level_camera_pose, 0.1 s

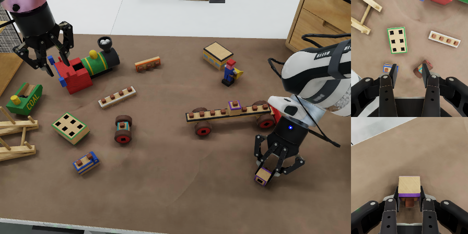R 212 684 329, -45 71 -54, -77 0 64, 32. L -311 452 518, 0 100 0, 67 1 74, 45. Camera 703, -3 79 61, 100 4 0
R553671332455571446423500564032 L422613379500600500567501574045

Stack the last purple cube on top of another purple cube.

R553670332455571446423500564000
